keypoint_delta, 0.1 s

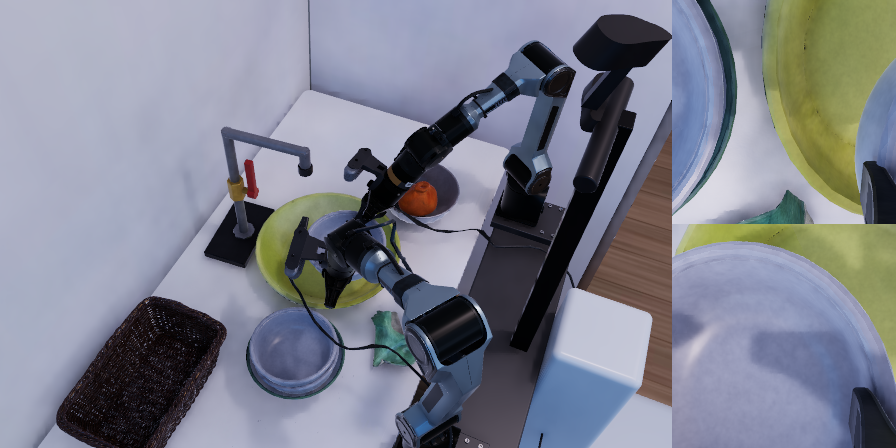R 56 1030 851, -50 86 -4, 42 28 86, 7. L 1 1028 712, -9 93 37, 25 -34 91, 6. Camera 1186, 0 78 63, 100 0 0

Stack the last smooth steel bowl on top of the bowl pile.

R500500500503502507497498495 L499503498499502495502498507
